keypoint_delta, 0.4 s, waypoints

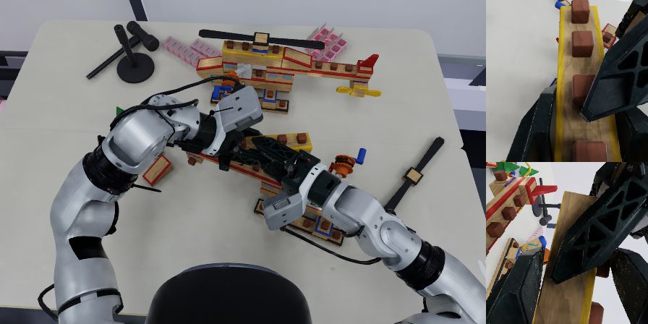R 27 473 234, -77 18 61, -14 -98 12, 49. L 33 481 241, 81 59 3, 14 -15 -98, 31. Camera 700, 0 91 42, 100 0 0

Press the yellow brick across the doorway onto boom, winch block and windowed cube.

R499501498503517499498482504 L500501500496505531505496470
